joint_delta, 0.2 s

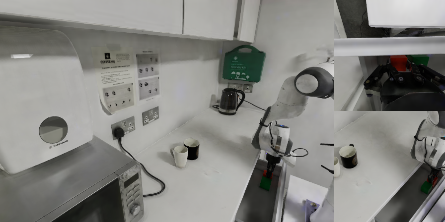R joints -6 19 -23 -157 56 170 -84, 260 -230 -157, 0 2 -100, -2 100 2, 51. Camera 238 785 585, 60 -72 -35, -77 -63 -1

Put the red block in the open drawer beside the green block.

R485511513507519518475460
